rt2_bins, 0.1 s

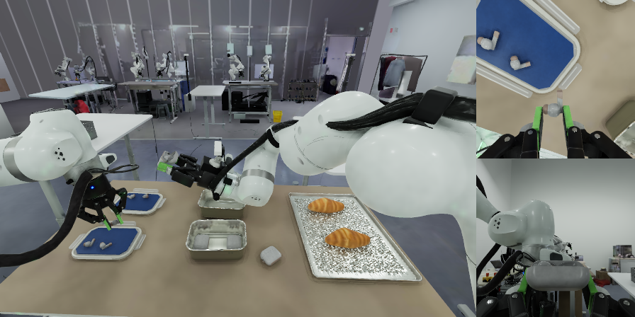R 459 176 299, -10 89 44, 99 12 -1, 60. L 395 331 123, 3 -15 -99, 61 -78 14, 23. Camera -83 -43 575, 90 0 -44, 1 -100 1

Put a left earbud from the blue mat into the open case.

0 128 128 128 128 128 128 195 132 121 149 114 133 146 255
